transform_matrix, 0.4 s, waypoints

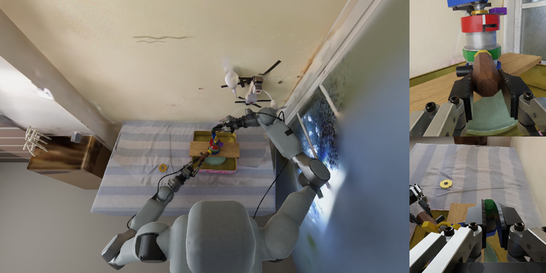R 573 -16 269, 2 87 -48, 100 -2 0, 13. L 437 63 125, 71 -70 0, -70 -71 -1, 26. Camera 36 25 1293, 43 1 -90, 0 -100 -1
right matrix: 0.011 1.000 0.017 0.573 0.484 -0.021 0.875 -0.016 0.875 -0.001 -0.484 0.269; gripper: 0.013
left matrix: -0.012 -0.703 0.711 0.437 -0.005 -0.711 -0.703 0.063 1.000 -0.012 0.005 0.125; gripper: 0.026

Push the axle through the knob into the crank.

right matrix: 0.015 0.999 0.028 0.550 0.490 -0.032 0.871 -0.072 0.872 0.000 -0.490 0.264; gripper: 0.000
left matrix: -0.012 -0.703 0.712 0.437 -0.006 -0.712 -0.703 0.063 1.000 -0.013 0.004 0.125; gripper: 0.013
